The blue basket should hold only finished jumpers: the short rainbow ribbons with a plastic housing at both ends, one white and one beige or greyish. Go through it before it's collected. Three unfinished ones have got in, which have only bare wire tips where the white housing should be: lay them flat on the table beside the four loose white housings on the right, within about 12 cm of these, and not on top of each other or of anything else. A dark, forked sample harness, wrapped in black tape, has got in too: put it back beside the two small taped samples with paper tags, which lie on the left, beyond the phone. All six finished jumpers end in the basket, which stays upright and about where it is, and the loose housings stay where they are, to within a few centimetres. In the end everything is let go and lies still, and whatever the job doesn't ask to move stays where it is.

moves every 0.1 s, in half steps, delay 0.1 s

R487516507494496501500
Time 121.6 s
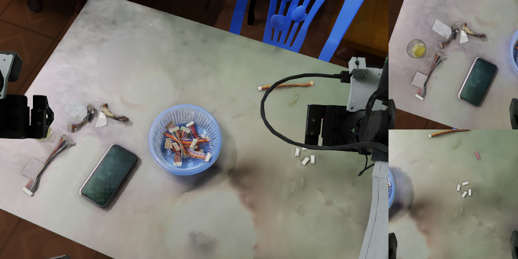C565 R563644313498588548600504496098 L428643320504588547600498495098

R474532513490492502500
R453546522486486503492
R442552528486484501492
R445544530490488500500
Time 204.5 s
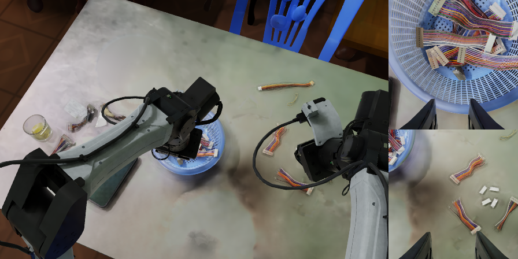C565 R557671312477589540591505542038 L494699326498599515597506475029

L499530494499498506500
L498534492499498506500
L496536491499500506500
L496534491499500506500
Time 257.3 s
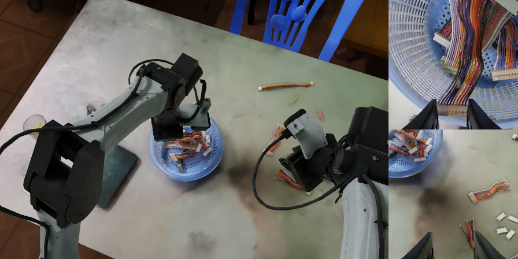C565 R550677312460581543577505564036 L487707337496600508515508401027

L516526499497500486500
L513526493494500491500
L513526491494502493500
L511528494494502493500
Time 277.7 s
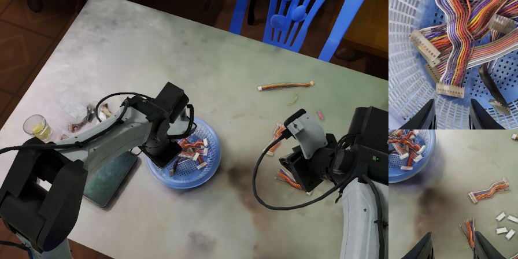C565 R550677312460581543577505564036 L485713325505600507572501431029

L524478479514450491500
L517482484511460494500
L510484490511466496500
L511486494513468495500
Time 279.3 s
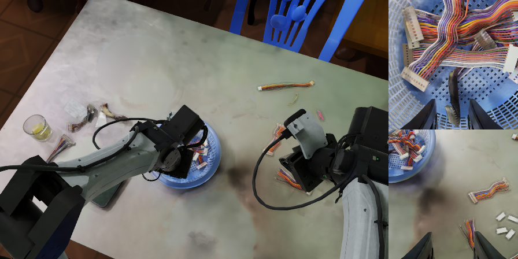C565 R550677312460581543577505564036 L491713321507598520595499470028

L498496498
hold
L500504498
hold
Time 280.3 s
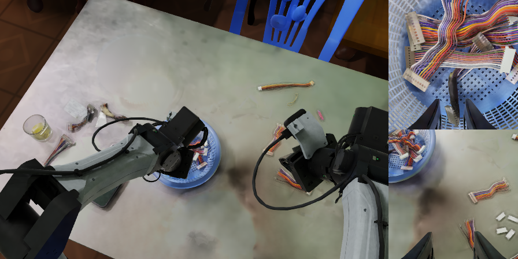C565 R550677312460581543577505564036 L492712321508597524595500470021

L500532500495494503500
L498534498495496503500
L500534500
L498534500496498503500
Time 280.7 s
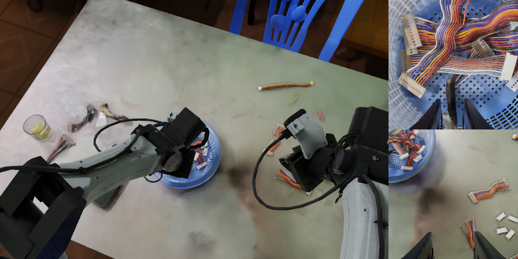C565 R550677312460581543577505564036 L492714322508597524596499472020

L498534498495498505500
L495532497495498505500
L498526498495498503500
L498522498
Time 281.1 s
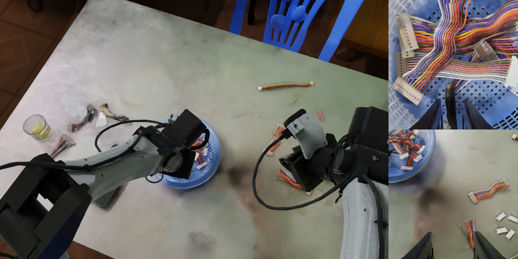C565 R550677312460581543577505564036 L492716322508597524596499472020

L497520496
L498520498
L498520498
L498516498
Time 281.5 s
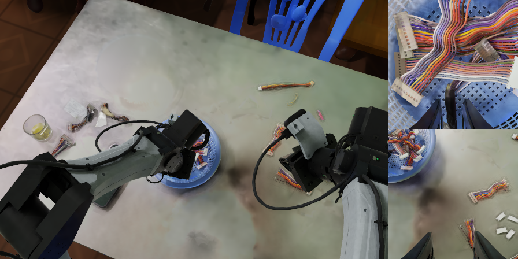C565 R550677312460581543577505564036 L492717322507597523596500472020

L500508500
hold
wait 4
L500498500500500500494
L500498500500500500494
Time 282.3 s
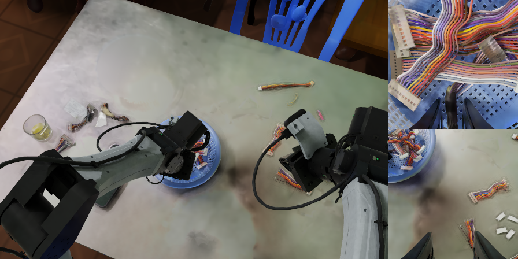C565 R550677312460581543577505564036 L492719322506597522596500473018

L500498500500500500491
L500498500500500500493
L500498500500500500495
L500498500500500500495
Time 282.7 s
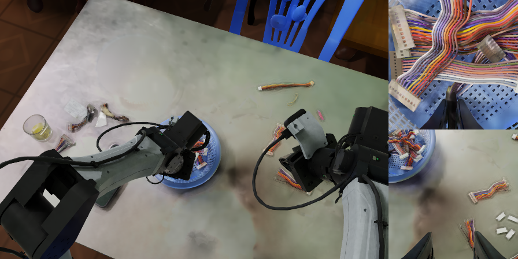C565 R550677312460581543577505564036 L492719322506597522596500473009

L500498500500500500495
L500500500500500500504
L500496500496500501500
L500494498491500504500
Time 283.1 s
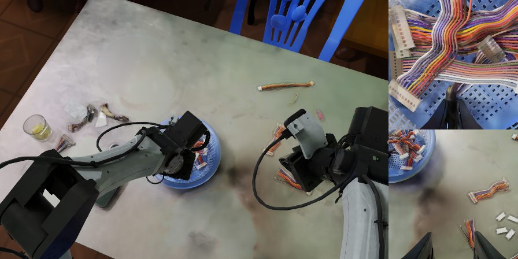C565 R550677312460581543577505564036 L492719322506597522596500473009

L501486496479502506500
L505480497469504506500
L507478496462506506500
L509476502460508504500
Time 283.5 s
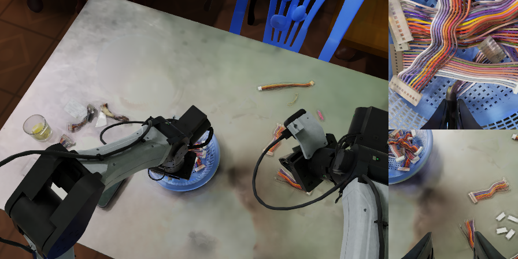C565 R550677312460581543577505564036 L491718318499600507596503472009

L510478500460512504500
L510482500460514504500
L510486498464518503500
L508488498469518500500
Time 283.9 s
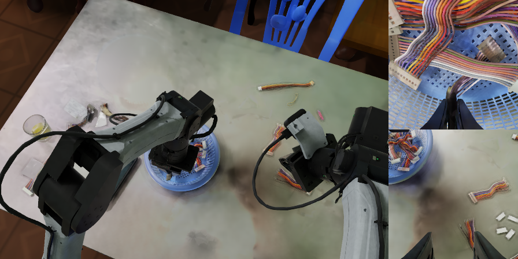C565 R550677312460581543577505564036 L490715316490598482595504468009

L506490499475518499500
L506488499481518498500
L504488499484518499500
L505490503489514498500
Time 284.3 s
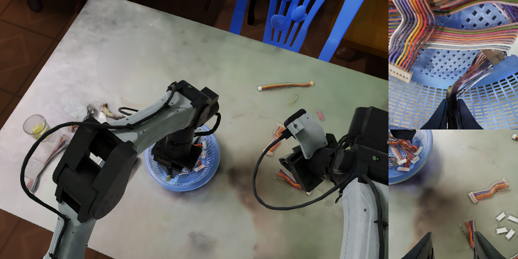C565 R550677312460581543577505564036 L490714313484594468592502460009

L506494507495510495500
L506496507499506494500
L505496505499504496500
L505496505
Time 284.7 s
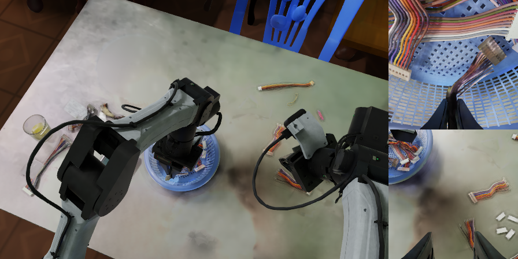C565 R550677312460581543577505564036 L490714313483593466590501456009

L505496505
L503496504
hold
hold
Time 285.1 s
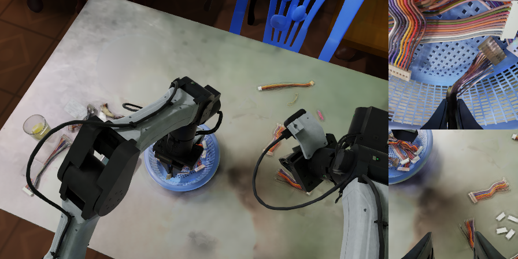C565 R550677312460581543577505564036 L491713313483593467589500455009

hold
hold
L498494500
L498486498
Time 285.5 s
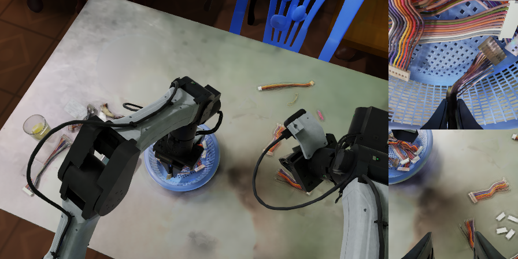C565 R550677312460581543577505564036 L491713313483593466589500455009

L496470499505502497500
L494454501513504493500
L479442518522508487500
L462434534529514484500
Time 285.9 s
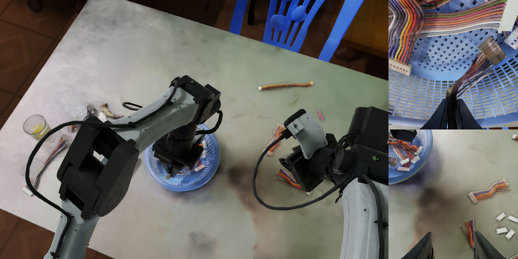C565 R550677312460581543577505564036 L491711313484593467589499454009

L443450552531516483500
L433470561528518488500
L432484555523520493500
L432486555523522493500
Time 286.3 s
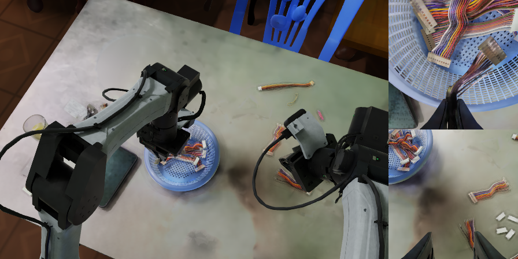C565 R550677312460581543577505564036 L484704322493598480586496450009

L432482557525524493500
L434478556523524491500
L433480554523524491500
L436484556521524492500
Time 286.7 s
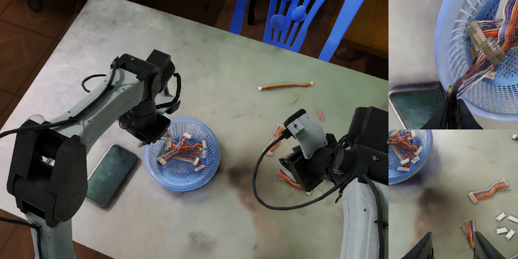C565 R550677312460581543577505564036 L474703333498600491582496443009

L441486551519522492500
L441488553517522494500
L444490558517522492500
L451494559515522493500
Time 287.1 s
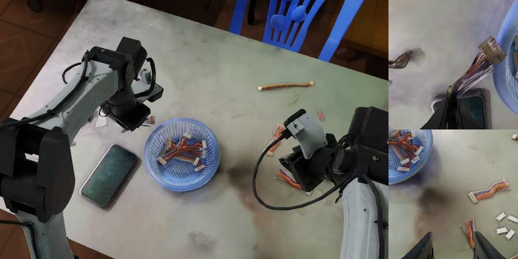C565 R550677312460581543577505564036 L464703342502600498577497436009

L453498569514522491500
L455508568513522491500
L456512566511520492500
L456510566510520490500
